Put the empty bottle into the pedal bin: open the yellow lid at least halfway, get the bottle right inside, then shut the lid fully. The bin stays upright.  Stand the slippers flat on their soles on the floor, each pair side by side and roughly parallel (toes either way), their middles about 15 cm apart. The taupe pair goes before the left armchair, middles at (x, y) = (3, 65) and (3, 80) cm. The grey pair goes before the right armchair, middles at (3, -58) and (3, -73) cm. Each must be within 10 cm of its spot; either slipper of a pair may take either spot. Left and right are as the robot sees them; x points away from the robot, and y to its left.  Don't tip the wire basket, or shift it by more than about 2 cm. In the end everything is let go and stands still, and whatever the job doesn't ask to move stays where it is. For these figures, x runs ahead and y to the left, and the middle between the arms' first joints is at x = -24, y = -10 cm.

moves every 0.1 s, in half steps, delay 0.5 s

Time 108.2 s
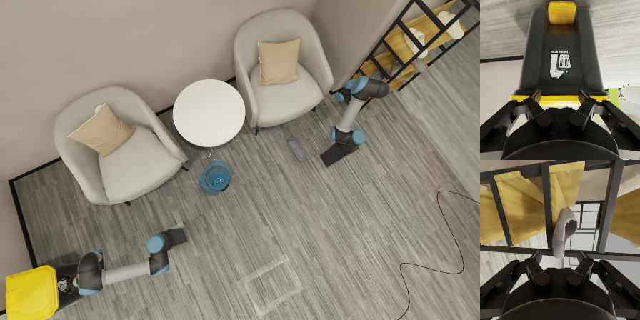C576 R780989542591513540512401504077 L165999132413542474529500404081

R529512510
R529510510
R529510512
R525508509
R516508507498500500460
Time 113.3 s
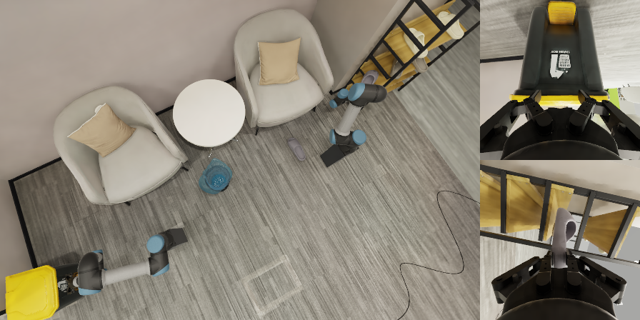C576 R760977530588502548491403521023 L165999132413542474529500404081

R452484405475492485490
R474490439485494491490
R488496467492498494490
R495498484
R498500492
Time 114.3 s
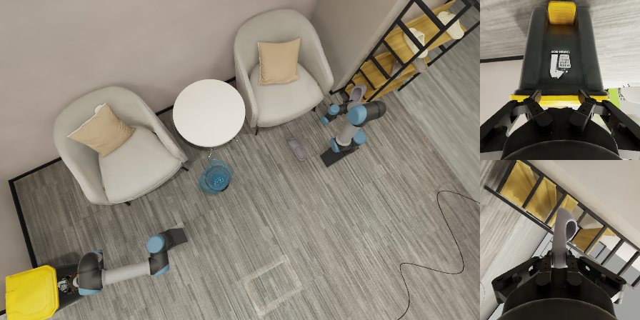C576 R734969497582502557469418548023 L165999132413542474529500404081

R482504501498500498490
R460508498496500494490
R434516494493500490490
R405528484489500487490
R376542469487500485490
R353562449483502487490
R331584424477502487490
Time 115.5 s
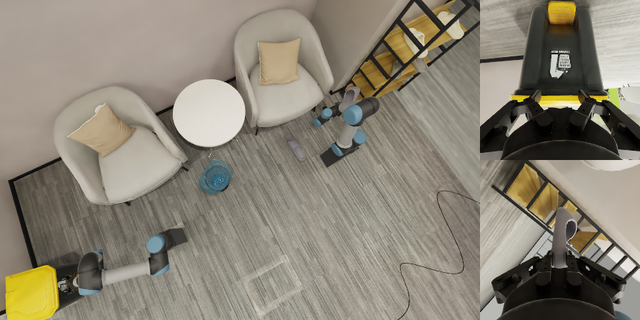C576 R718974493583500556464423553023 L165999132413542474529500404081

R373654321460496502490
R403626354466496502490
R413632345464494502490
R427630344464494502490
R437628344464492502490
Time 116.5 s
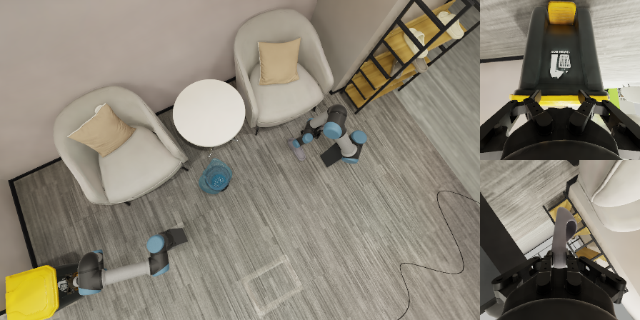C576 R679999452582517555461446574023 L165999132413542474529500404081

R497510490
R498506496
hold
hold
hold
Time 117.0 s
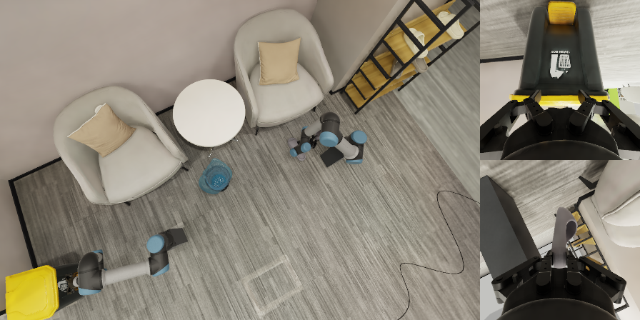C576 R673999436580525555459455580023 L165999132413542474529500404081

hold
hold
hold
R494504500502498502490
R472522500510492507490
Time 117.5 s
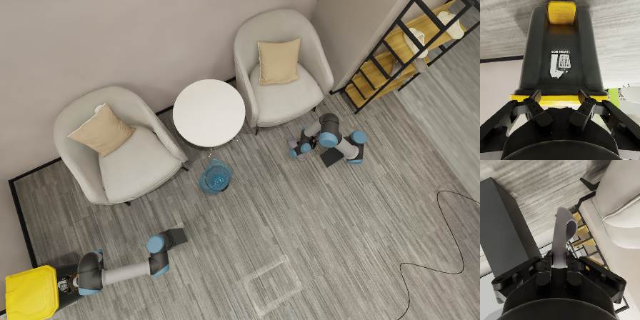C576 R673999435580525555459456580023 L165999132413542474529500404081

R438548494521484515490
R397582486532476526490
R362618472544468539490
R333652452551460553490
R317682429556454567490
R356648436543462556490
R359664418544460562490
R366676400542458568490
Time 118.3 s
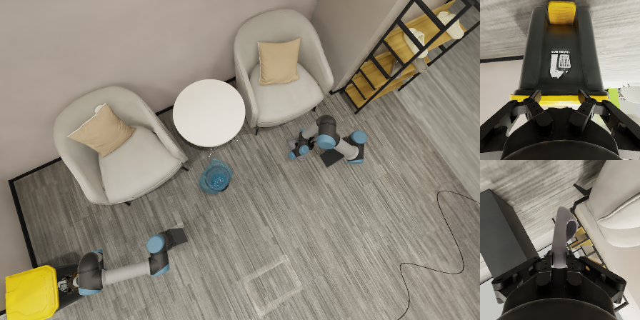C576 R666999435575525561457448574023 L165999132413542474529500404081

R369696380541454578490
R400658400532462564490
R413660391526462567490
R429656390522462565490
R441654387518464565490
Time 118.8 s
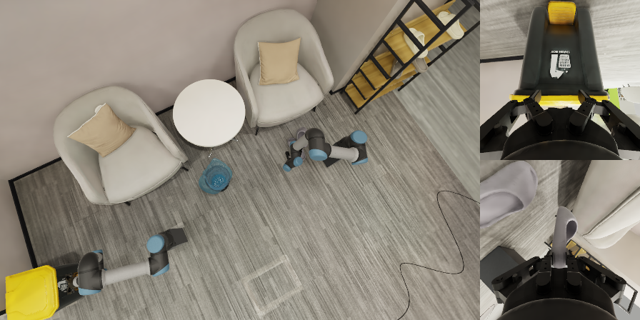C576 R643999426553525581464420548023 L165999132413542474529500404081

R456638396516468559490
R469608418511474547490
R483572445506482532490
R490542469503490518490
R495522484501494510490
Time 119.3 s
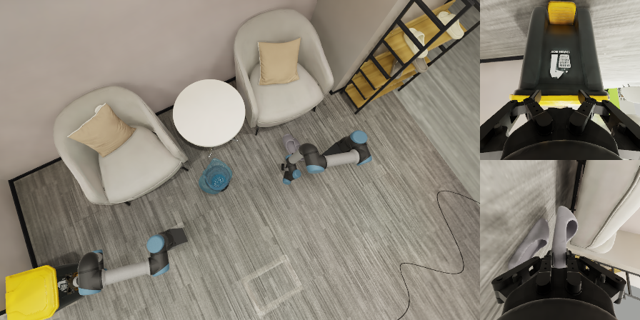C576 R627999410526524594487405528022 L165999132413542474529500404081

R498510492
R498504496
hold
hold
hold
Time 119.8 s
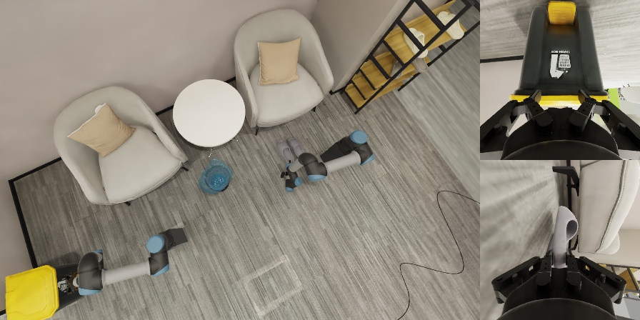C576 R622999399509523597506403522022 L165999132413542474529500404081

hold
hold
hold
R500512502
R500524502
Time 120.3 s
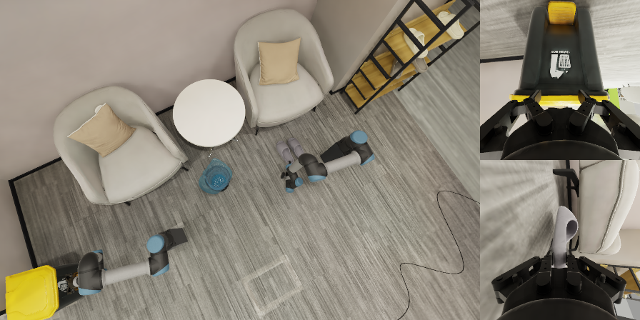C576 R622999398507523597507403522022 L165999132413542474529500404081

R500534500
R500532500
R500534500
R500536500
R500534500
R500534500
R500526500500500500529
R502516500500500500529
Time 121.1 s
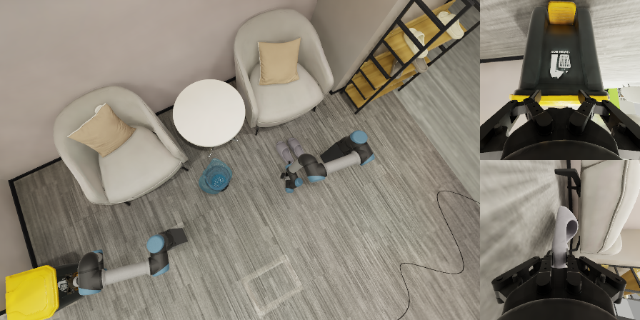C576 R622999398507523597507403522022 L165999132413542474529500404081

R502510500500500500529
R500504500500500500529
R500502500500500500528
R500502500500500500513
hold
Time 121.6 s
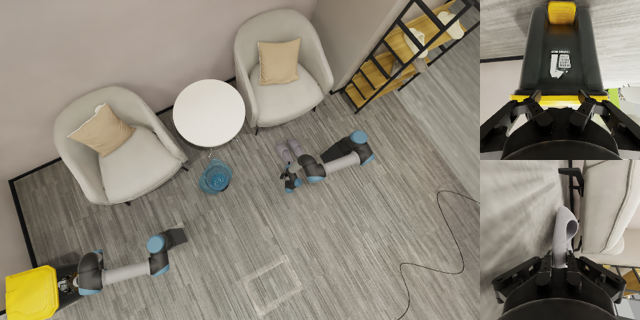C576 R622999398507523597507403522022 L165999132413542474529500404081

hold
hold
hold
hold
hold
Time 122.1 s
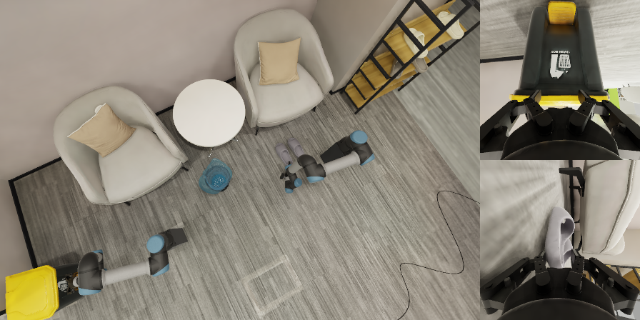C576 R622999398507523597507403522051 L165999132413542474529500404081

hold
R504502492492500500505
R507504482482500501505
R511504477478500501505
R510502471472500502511
R508502469472500502508
R506500470472500502506
R504500472474500502506
R504500474476500503508
R503498476478500503505
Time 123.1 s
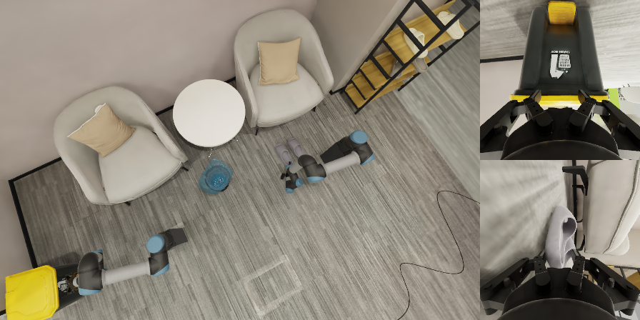C576 R624999397507528596507404527054 L165999132413542474529500404081

R503498478480500503505
R501498478482500503505
R501498480484500501500
R501496482484500501500
R499496484486500501500
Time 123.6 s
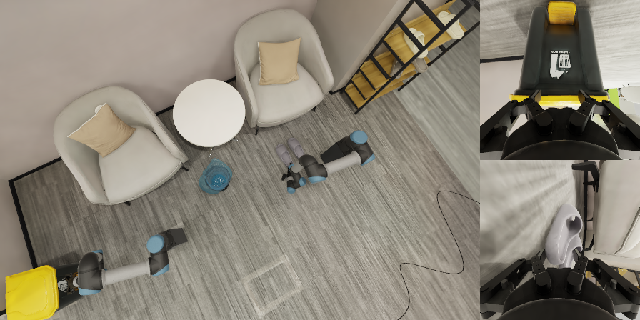C576 R625999393507541591508409540061 L165999132413542474529500404081

R499496486488500503506
R499496486490500503506
R497496488490500503506
R497496488490500503506
R497496488490500501500
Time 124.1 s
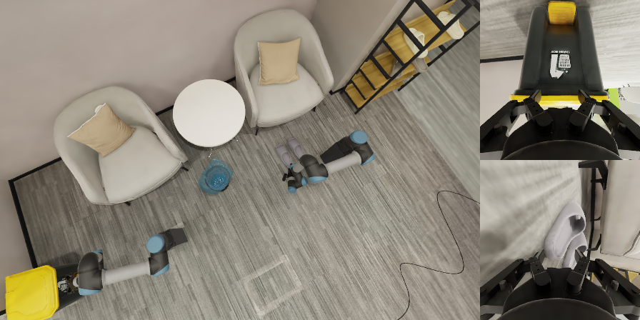C576 R626999390507549587508413548067 L165999132413542474529500404081

R497494488492500500500
R497494490492500500500
R497494490492500500500
R497496490492500502500
R497496490492500502500
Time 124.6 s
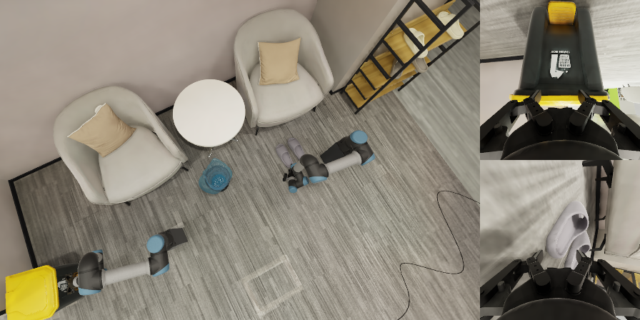C576 R627999389506553585509415553073 L165999132413542474529500404081

R497496488492502502500
R497496488490500503500
R497494490492500500500
R498494492494500500500
R496494494
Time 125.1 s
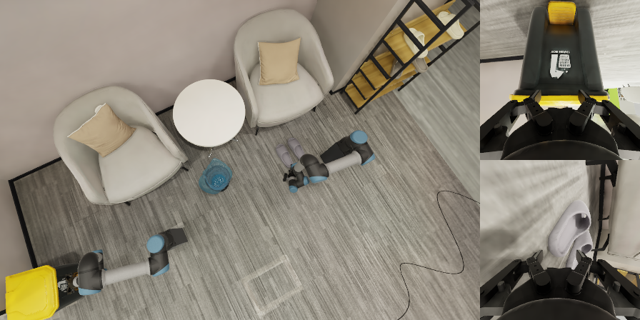C576 R628999388506556582509417556073 L165999132413542474529500404081

R496494496
R494494496
R494494496
R496496498
hold
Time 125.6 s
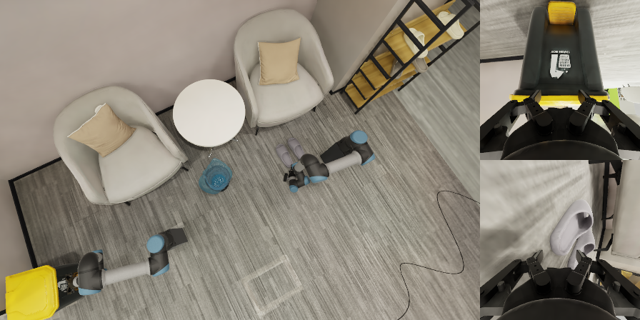C576 R628999386506559580509420559073 L165999132413542474529500404081

hold
hold
hold
hold
R500496508
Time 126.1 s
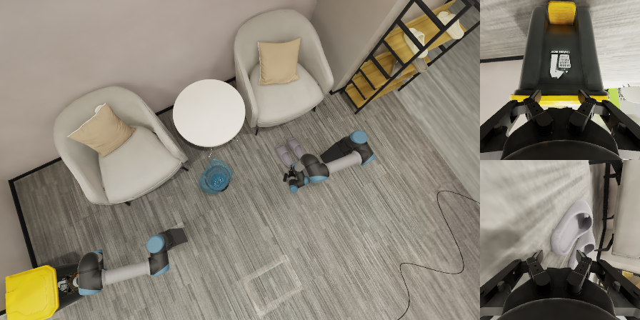C576 R627999386506560580510420559073 L165999132413542474529500404081

R500478526506502494500
R499452556513502487500
R499418590521502477500
R504382628528504466500
R510346662533504454500
R517314689537504442500
R517348653529502452500
R526328669531502442500
R537308682528500434500
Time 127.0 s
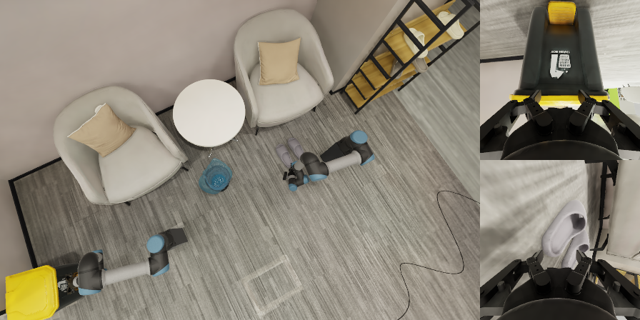C576 R627999392509556582506417556073 L165999132413542474529500404081

R533344646523500445500
R546318666522500435500
R561300681517500423500
R551338645514500437500
R568320660510500425500
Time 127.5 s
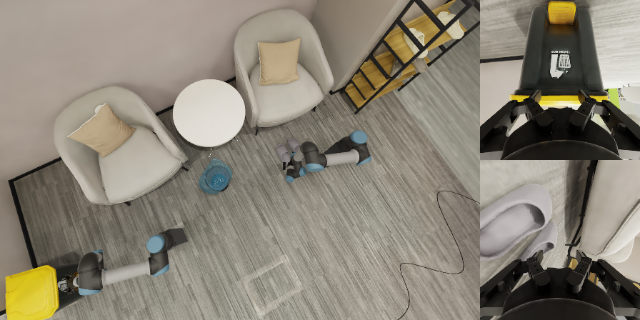C576 R629999416523537590485410541073 L165999132413542474529500404081

R584312665503498416500
R570352630502498432500
R586342639495498422500
R602344638487498417500
R624340639478498407500
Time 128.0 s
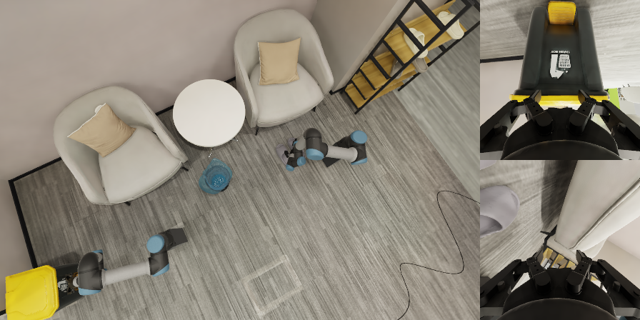C576 R636999441533517593454417531073 L165999132413542474529500404081

R642348634470496404500
R653364615462496406500
R656388593457496410500
R654412569453496421500
R647434545452498431500
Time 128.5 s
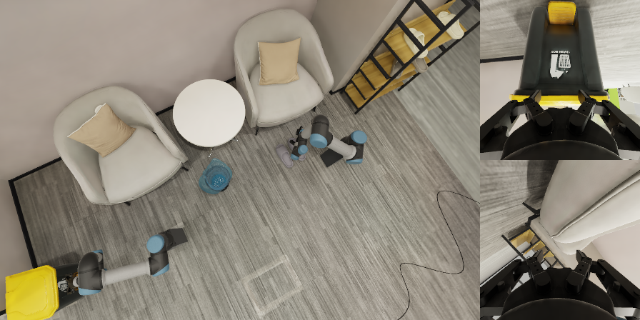C576 R648999463536503593425442531073 L165999132413542474529500404081

R634454526452498441500
R617468511457498450500
R594480502464500462500
R570488498472500474500
R544494497483500483500
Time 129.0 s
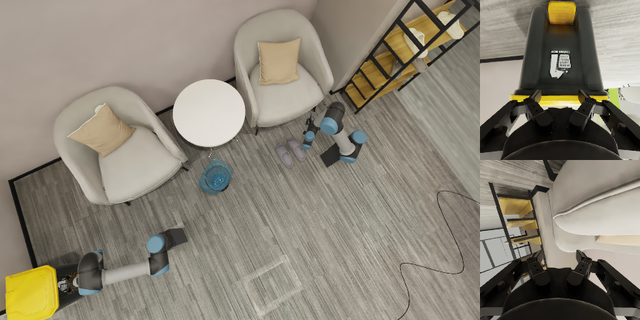C576 R670999480535503594407489535073 L165999132413542474529500404081

R526498496489500491500
R512500499496500494500
R506500500
hold
hold
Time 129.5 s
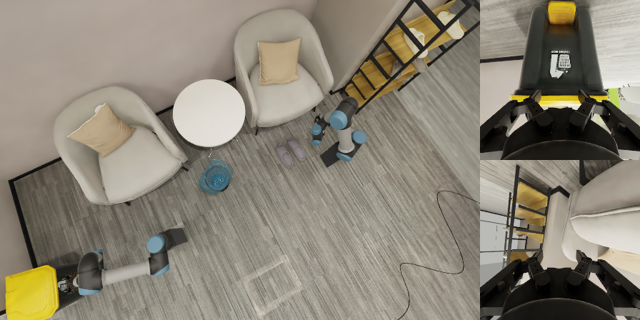C576 R687999483537513592408519534073 L165999132413542474529500404081

R502502502
R507502512498504502500
R517504523498508506500
R530504540499516510500
R546506557499524514500
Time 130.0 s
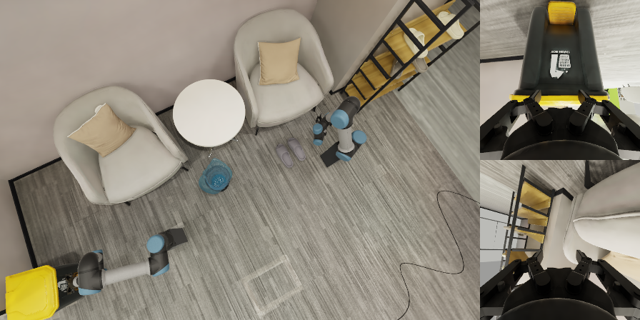C576 R689999483537515592409523533073 L165999132413542474529500404081

R561508575499530518500
R579510589501538520500
R602512600501544524500
R625512607504550526500
R649514611504556530500
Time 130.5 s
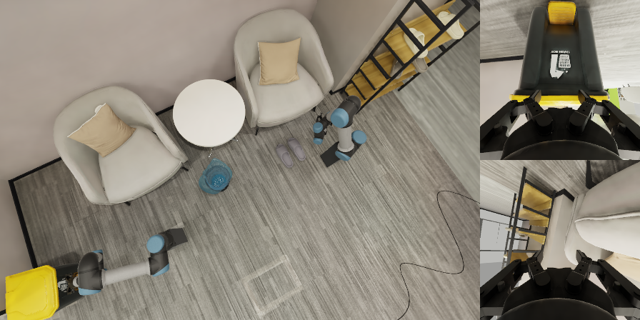C576 R691999485540516590409522536073 L165999132413542474529500404081

R673514610506562532500
R699514604508566536500
R722514593510572537500
R745514578512574537500
R764514556516578539500
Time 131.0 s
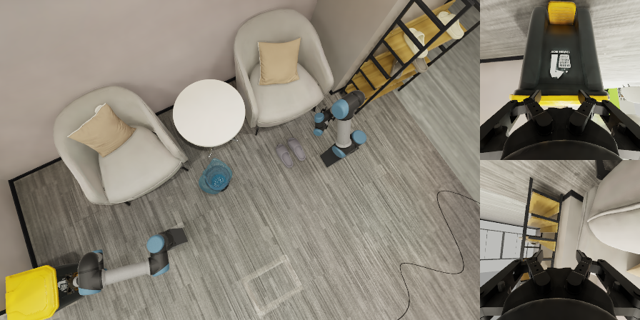C576 R704999498555521581417512554073 L165999132413542474529500404081

R706510536514560529500
R715508517516562529500
R726508499518564529500
R751506479522572531500
R703504476520558525500
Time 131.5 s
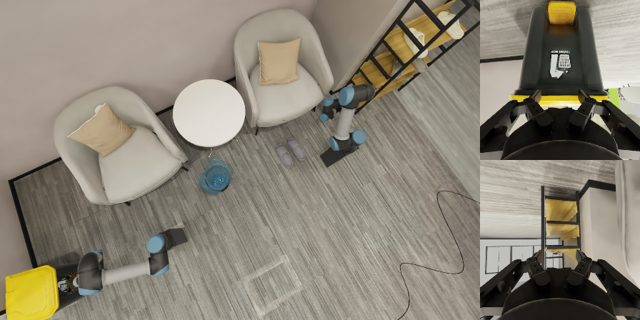C576 R734999514575530559439496580073 L165999132413542474529500404081

R712504457522562525500
R717504437524564525500
R731502416526568525500
R738502394529572524500
R683500411523556519500
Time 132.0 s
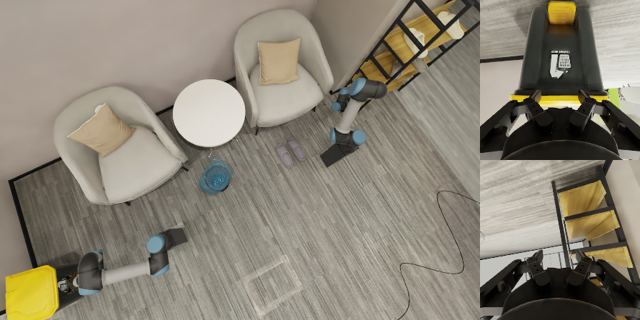C576 R769999516586540533472482594073 L165999132413542474529500404081

R674500399523556517500
R662498390523554515500
R661498380525556515500
R653498373525556513500
R637496376523552511500
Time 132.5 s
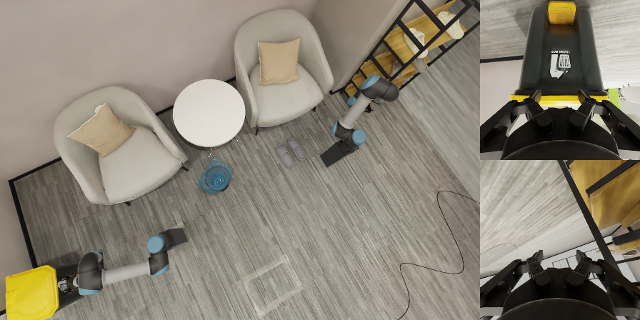C576 R802999506587548509508469595073 L165999132413542474529500404081

R613496387521546509500
R589496407516536507500
R562498430512526505500
R539498456508518504500
R523498477506510502500
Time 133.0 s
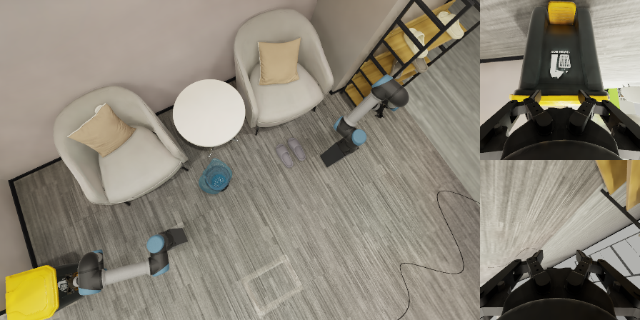C576 R827999489583555491537459584073 L165999132413542474529500404081

R511498489502506500500
R506498496
hold
hold
hold
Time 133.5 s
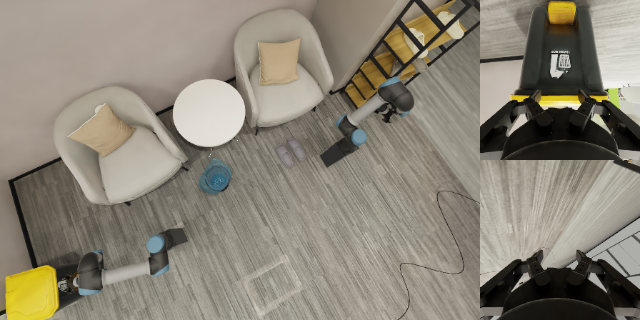C576 R840999476578559481552455572073 L165999132413542474529500404081

hold
R504502508504500502500
R516506529510498505500
R532508562523498509500
R550510599537496514500
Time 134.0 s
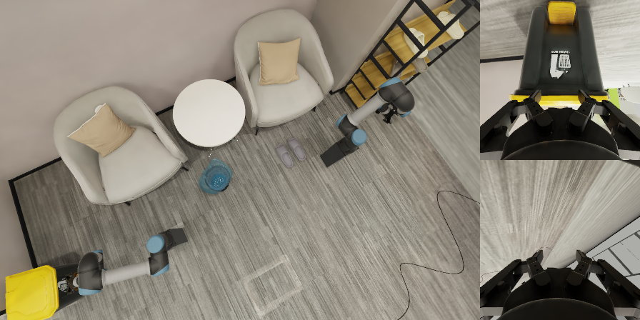C576 R841999475578559480553454571073 L165999132413542474529500404081

R566510640551498521500
R575506676566498530500
R578496706576502540500
R572484728587504549500
R560466741592508559500
R545448746594512567500
R525426743593516575500
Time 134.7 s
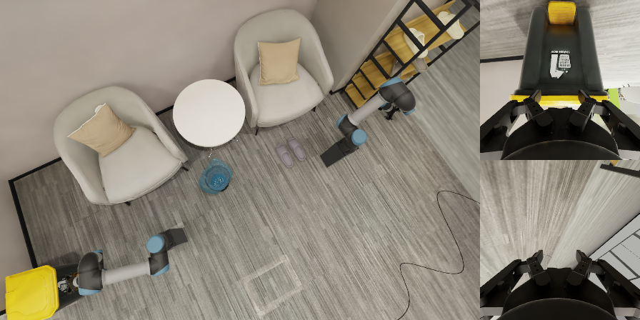C576 R847999486575565489555447564073 L165999132413542474529500404081

R506406732589520583500
R487390717583522587500
R472378696575522590500
R462370673567522588500
R457372647557520583500
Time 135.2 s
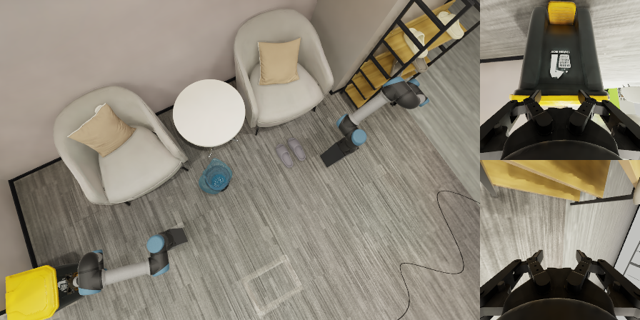C576 R858999520556580521571440537073 L165999132413542474529500404081

R455380619546516573500
R459398591538512562500
R468422564527508546500
R478450539516506529500
R487472523509504517500
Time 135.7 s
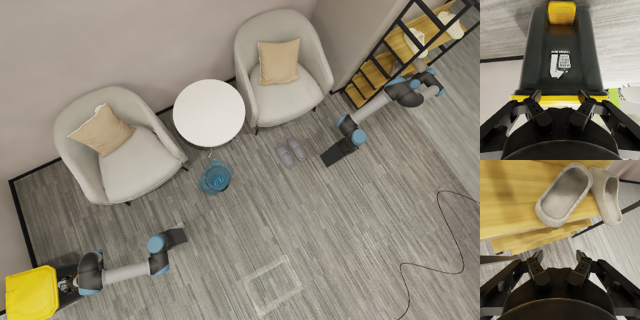C576 R857986552524582552595468506073 L165999132413542474529500404081

R493488510505502510500
R496498506
R496502502
R498504502
R498504500
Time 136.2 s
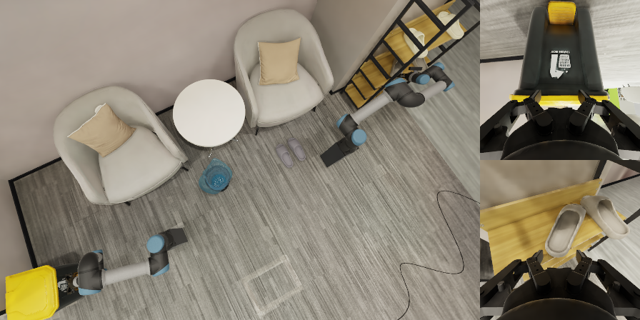C576 R851971565504575566600497497073 L165999132413542474529500404081

hold
hold
hold
hold
R502508506500500498483
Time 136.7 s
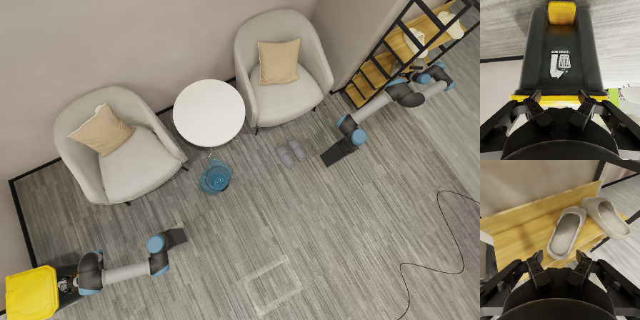C576 R851970566503574567600500496073 L165999132413542474529500404081

R503514514500500498483
R503520520500500498466
R504524526500500500466
R504526530500500500460
R504526530500500500466
R504528534500500500460
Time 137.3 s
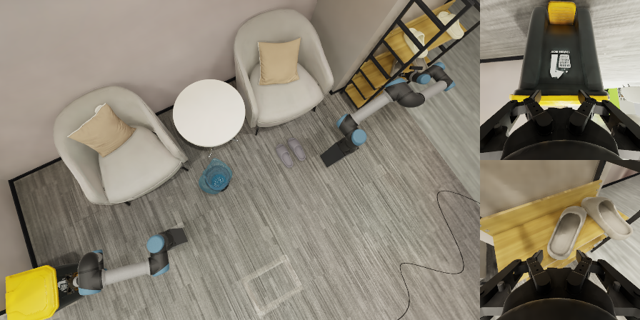C576 R851970566502574567600501496073 L165999132413542474529500404081

R504528534500500498466
R502522528500500498472
R502524528500500498476
R502526530500500500484
R502526530500500500493
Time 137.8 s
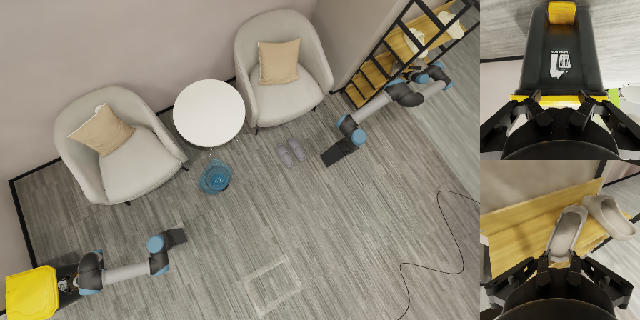C576 R851974569502574567600501496036 L165999132413542474529500404081

R500528526
R499530522
R499532516
R499532512
R498532508
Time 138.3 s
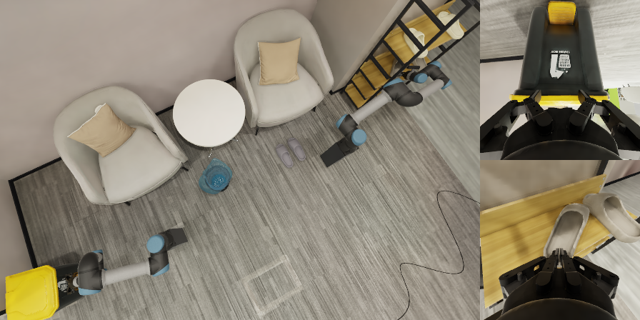C576 R852978573502574567600500496004 L165999132413542474529500404081

R498532506
R508524496
R515518487
R521510483
R527506476
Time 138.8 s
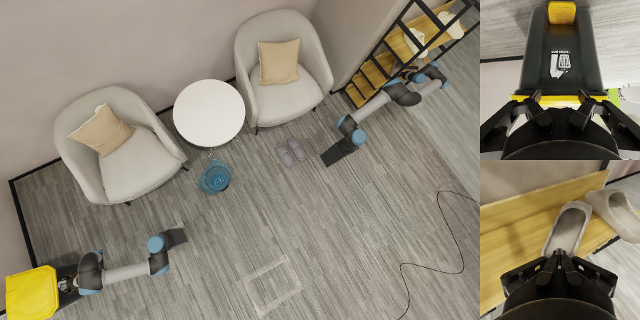C576 R852983576502574567600501496001 L165999132413542474529500404081

R530504472
R530502472
R532500470
R534500470
R532500472
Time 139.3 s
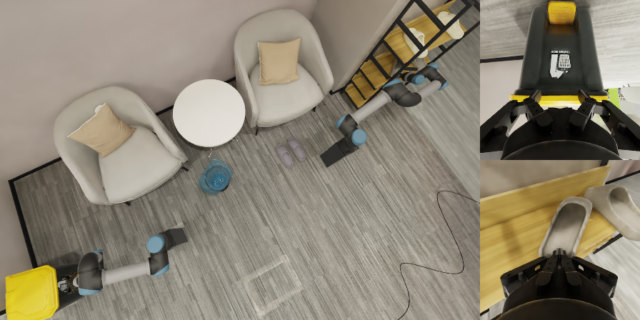C576 R853986575502574567600500496001 L165999132413542474529500404081

R534500470
R534500470
R532500472
R534500470
R534500470
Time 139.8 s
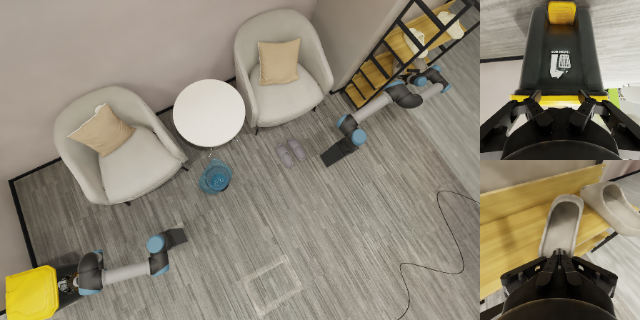C576 R858987571502574567600500496001 L165999132413542474529500404081

R532498472
R534498470
R534498470
R532498472
R532498470
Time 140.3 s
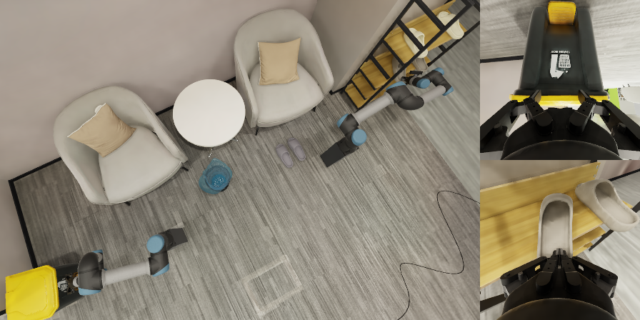C576 R863987567502574567600501496001 L165999132413542474529500404081

R534498470
R532498472
R525486478500500500514
R517474485
R510462491
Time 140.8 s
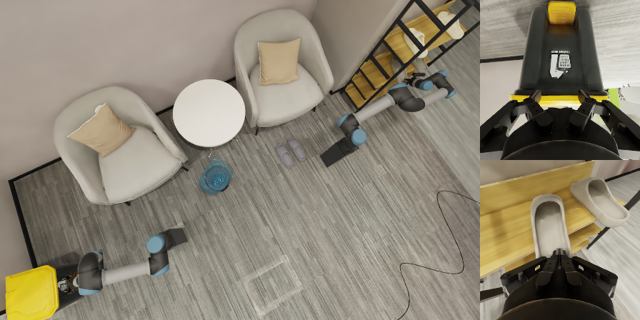C576 R868987562502574567600501496001 L165999132413542474529500404081

R504468496
R502466496500500498516
R502466494500500498507
R502464492500500498524
R501460490500500498524
